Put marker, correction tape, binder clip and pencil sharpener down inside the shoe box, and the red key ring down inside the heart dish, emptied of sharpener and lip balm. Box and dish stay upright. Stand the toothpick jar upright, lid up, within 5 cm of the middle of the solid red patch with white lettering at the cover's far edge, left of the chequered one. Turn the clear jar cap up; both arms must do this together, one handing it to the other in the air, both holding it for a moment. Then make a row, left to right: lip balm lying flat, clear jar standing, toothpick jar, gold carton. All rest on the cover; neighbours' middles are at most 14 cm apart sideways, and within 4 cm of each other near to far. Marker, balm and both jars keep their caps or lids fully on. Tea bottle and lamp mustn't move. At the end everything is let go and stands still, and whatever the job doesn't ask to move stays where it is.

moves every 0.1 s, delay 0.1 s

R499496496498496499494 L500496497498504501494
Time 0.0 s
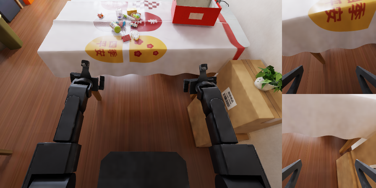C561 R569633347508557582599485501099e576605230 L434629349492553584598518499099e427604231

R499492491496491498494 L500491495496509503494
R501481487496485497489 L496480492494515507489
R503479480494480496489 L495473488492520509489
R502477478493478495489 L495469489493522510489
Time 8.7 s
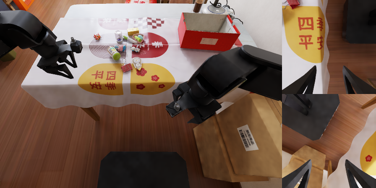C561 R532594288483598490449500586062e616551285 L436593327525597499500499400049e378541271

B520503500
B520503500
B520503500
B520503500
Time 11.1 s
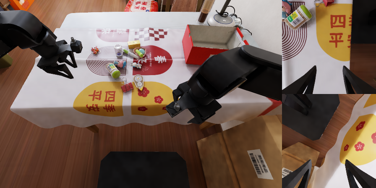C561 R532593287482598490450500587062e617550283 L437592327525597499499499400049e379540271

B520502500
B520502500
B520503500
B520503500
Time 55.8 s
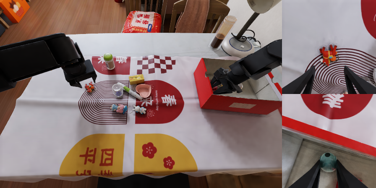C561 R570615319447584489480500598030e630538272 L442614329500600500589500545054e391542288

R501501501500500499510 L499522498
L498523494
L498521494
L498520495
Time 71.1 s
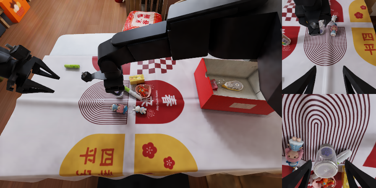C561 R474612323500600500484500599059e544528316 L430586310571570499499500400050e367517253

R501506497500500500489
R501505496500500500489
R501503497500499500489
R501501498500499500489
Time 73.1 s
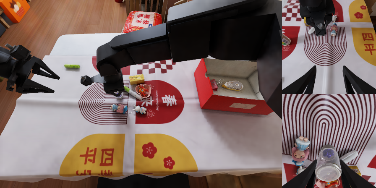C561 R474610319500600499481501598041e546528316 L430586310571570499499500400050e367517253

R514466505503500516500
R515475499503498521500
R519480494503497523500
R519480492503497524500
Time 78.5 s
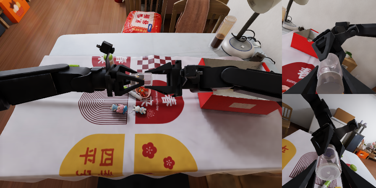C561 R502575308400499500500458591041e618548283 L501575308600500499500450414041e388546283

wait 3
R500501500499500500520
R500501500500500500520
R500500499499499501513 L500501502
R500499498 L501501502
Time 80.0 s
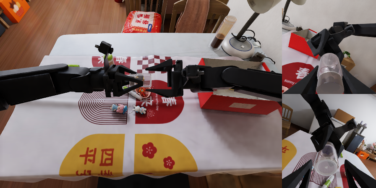C561 R504575308400498499500458591060e619548282 L500574306600499497497450414041e387545282

R522506504498504494494 L461513523499496513500
R505504503495505492489 L463516532499495519500
R493504505493507488489 L464520536498495523500
R485502501492506486489 L464519537498495524500
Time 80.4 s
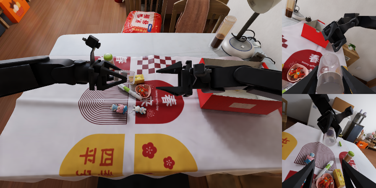C561 R511580312401512509504464593047e623544279 L487579314598519499509448415041e382537279

R481504500490507485489 L463520538498494526500
R477504498490507485492 L463519537498494525500e498486501
R473503495490506485500 L464517536498495524500e501489504
R474502495490505485500e479507520 L465516537498494524500
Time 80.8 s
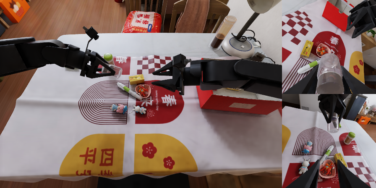C561 R508586316411540521513478597033e620543282 L473588326584555501532452418041e382528281

R475502496490505486500e476508521 L467512540499495524500
R475500499491507487500 L471515536498496524500
R476499500491507485500 L473519534498496524500
R475499499490506485500 L471518534498497524500
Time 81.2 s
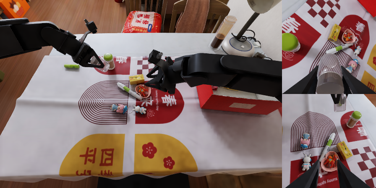C561 R503592319429566525524490597032e612545290 L459594339559581504552465422041e385523285

R474500499491506486500 L469517536497496525500
R476505500490507484500 L468517539498495525500
R478508502489508483500 L468517538498496525500e527503525
R478508507490508483500 L468519536498496523500e529508524
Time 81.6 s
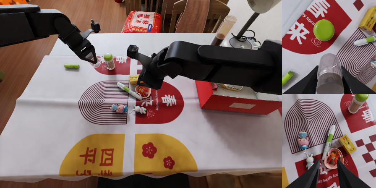C561 R497594320452585521536498593032e597546300 L446601352525597501565484425041e393521294

R479510507490508483500e451498522 L472521535498495519500
R480511508490509482500e449493521 L481527522498496513500
R479511508489510482500 L489532511499497507500
R481510511492509483500 L493531500498499503500
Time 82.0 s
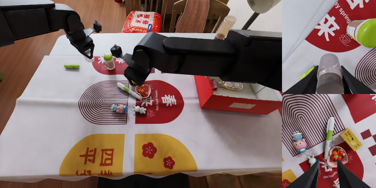C561 R492599322479597510550502587032e579544309 L438607364503600502570500428041e403523302

R481512510492508485500 L495529495497499502500
R488522506494506489500e461484510 L498523497
R490528506497504493500e468486507 L501520498
R499526506501500494500 L501516497
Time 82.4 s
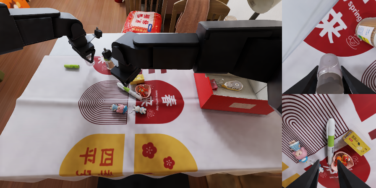C561 R486606325496600499559503581032e563541313 L436613364501600501571500429041e406526303

R497526501 L500513496
R497516496 L500510496
R496510493e492500500 L500509496
R494503495e492496501 L501509496
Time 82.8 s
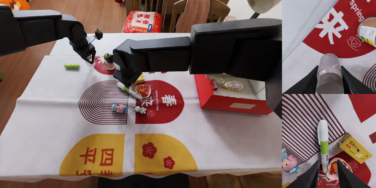C561 R487613327499600500561500579032e560541314 L436615364501600501571500429041e406527304

R494500495 L501509496
R494497499 L501508497
R494497498 L500504499
R496498499
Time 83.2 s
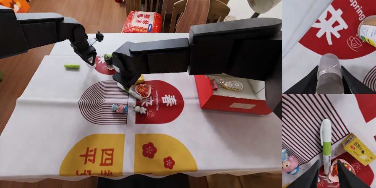C561 R487614326500600499560501580032e559540314 L436617363500600500570500429041e407528304

R498499499
hold
hold
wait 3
R499508499 L500501499500500500521
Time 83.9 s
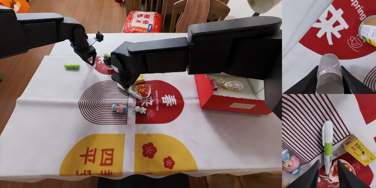C561 R486613326500600500559500581032e558540314 L436617364500600500570500429041e407528304

R498516499 L500501500500500500521
R499521499 L501501499500500500513
R501523497 L501501499
R502523496e494507498 L501500499
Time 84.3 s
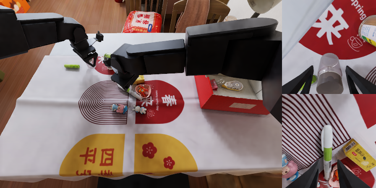C561 R485617327499600501559500581032e557541314 L436617364500600500570500429060e407528304

R502521498e494505499
R503513498
R501506500
R501504499499501500494 L500492500
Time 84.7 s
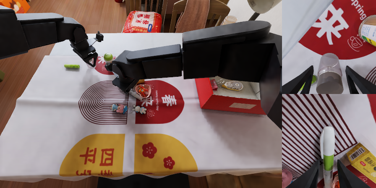C561 R485622326500600501559499581032e555542313 L436617364500600500570500429060e407528304

R501504499499501500494 L500485500
R501504498499501500489 L501472501
R501504498499501500489 L500460504
R501504497499500500489 L496460507503499499500
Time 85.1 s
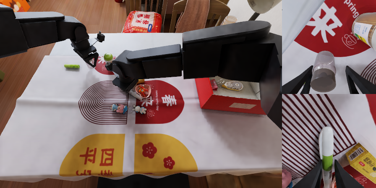C561 R485622326500600501559499580020e555542313 L437614362499600497570499428060e406527304

R501503498499500500491e498497501 L497468506503499498500
R501503498499501500494e498497501 L500481502
R502503499500500499495 L500487503
R502503498500499499504 L499489504
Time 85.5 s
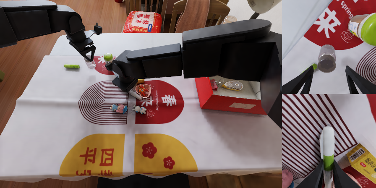C561 R485622326499600500560501580017e555542314 L437607362499600498570499428060e404522302

R502503499 L498489505
R502503498 L498489504
R502503498 L498489505
R502503498 L498491504
R502503498 L499495502
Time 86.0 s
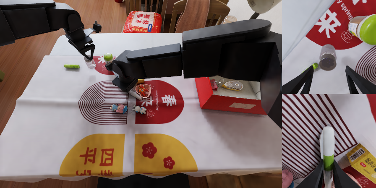C561 R485622326499600500560501580017e555542314 L437605363500600499570500429060e403522302

R502503498 L499498500
R502503498
R502503498
R502503498
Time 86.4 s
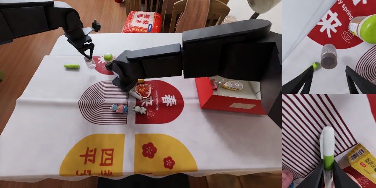C561 R485622326499600500560501580017e555542314 L436604363500600500570500429060e403521302

R502503498
R502503498
R502503498
R499498494
R496494490
R496488489
R496482490499497500500
R510476492499495502500
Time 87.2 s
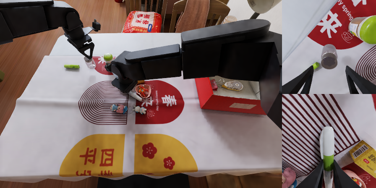C561 R485621324501600499561501579017e555541314 L436604363500600500570500429060e403521302

R523470498499495503500
R545465502498495503500
R556463504497495503500e561464499
R556459501497494504500e563461494
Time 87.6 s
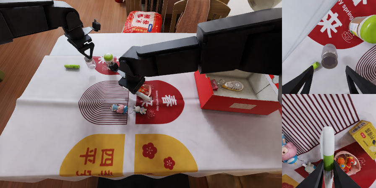C561 R495613320500600493554506584017e566535314 L437604363500600500570500429060e403521302

R554459501499493503500 Le503495502
R555464496497494503500 Le503494502
R555464496496494503500 L498501500
R557465498497494503500 L500504498
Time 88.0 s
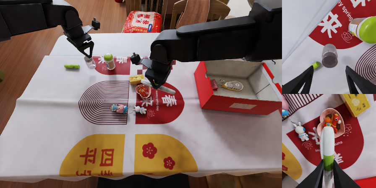C561 R517601318498599487543513589017e589523309 L437603364501600500570499429060e403520302

R556466501498495504500 L501505498
R558471499497496504500e549468468 L506496496499502501500
R558474499498496504500e544469466 L511485495499504500500
R562479499498495502500 L530477489501509499494
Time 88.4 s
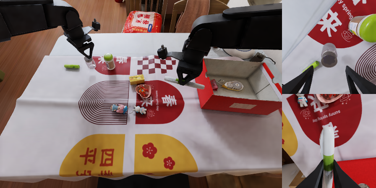C561 R539592317496598480532520593017e608515299 L437602362500600499570500428060e403519302

R563485497497496502500 L544474486502513499494
R564491500497498502500 L556480477500518499500
R565491503497499502500 L559484477500518499500
R565493503497499502500e523485471 L566489476500519499500
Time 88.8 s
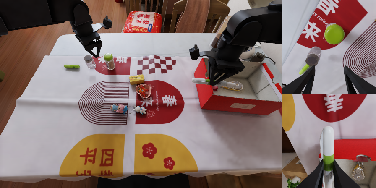C561 R563588313497596473518527595017e621509286 L452595356500600499557499418054e404515303

R565494502498499503500e519485474 L567493476501520499500
R563495503499500501500 L564500475500519499500
R559500503498501501500 L562504475500518499500
R546513503499500501500 L555513477500516500500
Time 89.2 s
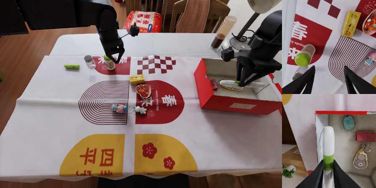C561 R586588311496594467508534594017e628507278 L475593347500600500536500407054e414515308

R534524504500502500500 L548522477499514500500
R518540498499503501500 L530536482498509500500
R509548502501503501500 L515543487497505500500e521521507
R500544502501503502500 L503540494e514519504
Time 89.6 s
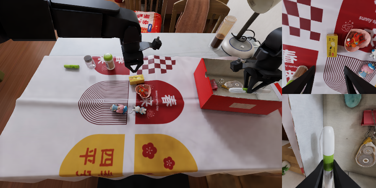C561 R598601311498594465507535593017e629514278 L492601340502600501519501402054e425519313

R496538505 L498533502
R494522509 L499520502
R496513508 L500510501
R498503508 L501504502
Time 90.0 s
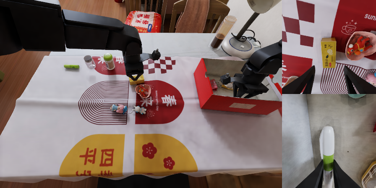C561 R599616310497593464508536593017e627524280 L492610339501600500519500402054e428524314

R497499506 L501504501
R496496506 L502504501
R497496506 L502504501
R497496506 L501504500
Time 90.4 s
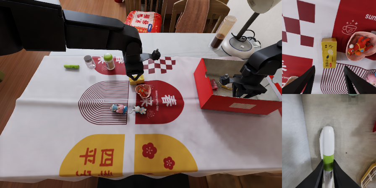C561 R599617310497593464508536593017e627525280 L492611340501600500519500402054e428524314

R497496506 L500503499
R498497505 L499502499
R498498503
R499498503
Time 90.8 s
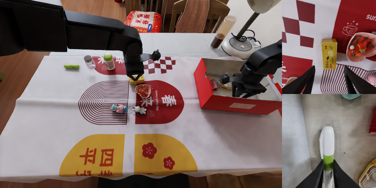C561 R598617311496594465508535593017e627524280 L492611340500600500519500402054e428525314

R499499502
hold
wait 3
R500500500500500500514 L500508500500500500494
R500500500500500500514 L500515500500500500494
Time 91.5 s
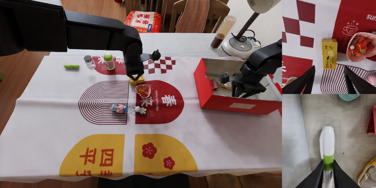C561 R598617311496594466509535593018e627524280 L492612340501600500519500402053e429525314

R500500500500500500510 L500520499500500501494
L500519499
R500489500 L501515500
R500479500 L500514501
